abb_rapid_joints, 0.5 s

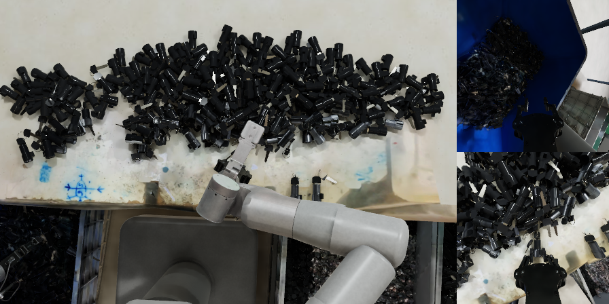R joints 75 39 -104 -114 143 -19 -78, 370 -160 22, 31 -15 -94, -45 -89 0, 25. L joints -20 85 104 -94 -133 -8 -18, 152 405 -161, 39 -29 -87, 54 -70 47, 44. Camera 299 -151 1292, 8 1 -100, 2 -100 -1
T_ROB_R: MoveAbsJ [74.8,39.0,-104.1,-114.1,143.1,-19.4,-77.8], vmax, fine, tool0;
T_ROB_R: g_MoveTo 24.7;
T_ROB_L: MoveAbsJ [-20.4,85.3,104.2,-94.0,-133.0,-7.9,-18.5], vmax, fine, tool0;
T_ROB_L: g_MoveTo 43.5;

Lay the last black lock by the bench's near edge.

T_ROB_R: MoveAbsJ [77.9,37.7,-106.4,-118.8,144.4,-24.2,-79.6], vmax, fine, tool0;
T_ROB_R: g_MoveTo 0.0;
T_ROB_L: g_MoveTo 44.1;
